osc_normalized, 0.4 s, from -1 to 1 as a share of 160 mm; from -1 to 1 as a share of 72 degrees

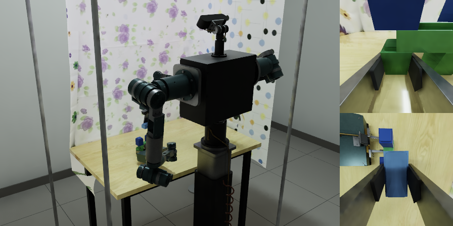R 493 34 156, 0 26 -96, 100 2 1, 31. L 458 112 18, 98 1 -22, 1 -100 0, 31. Camera -1036 1144 911, 72 -60 -34, -64 -77 0

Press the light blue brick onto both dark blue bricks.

[-0.131, 0.242, -0.126, 0.000, -0.002, -0.020, 1.00, 0.000, 0.000, 0.000, 0.000, 0.000, 0.000, 1.00]
